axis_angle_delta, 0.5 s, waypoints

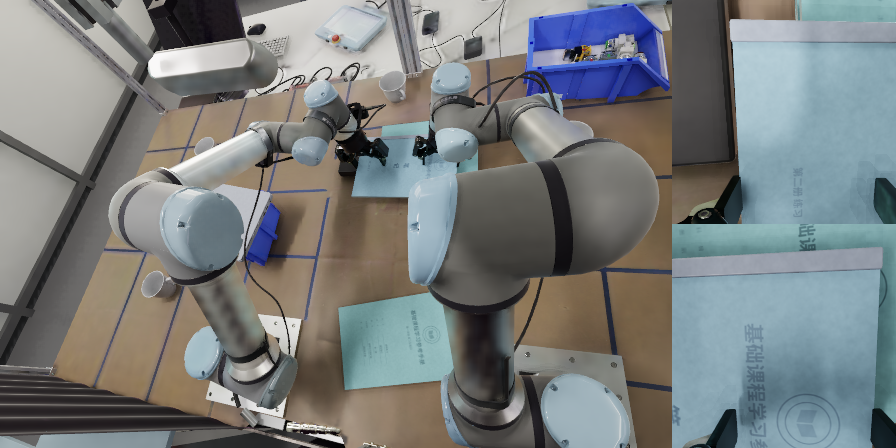R 581 -124 70, 0 15 -99, -6 -99 -15, 88. L 592 80 70, 0 -15 -99, -5 -99 15, 88. Camera 4 -215 927, 39 37 -84, 15 -93 -34

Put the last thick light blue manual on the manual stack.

right position: 3.5 -2.0 0.0; rotation: 0.35 0.00 0.94 1.5
left position: 3.1 -2.6 0.0; rotation: -0.55 -0.02 0.84 1.1; gripper: 8.7
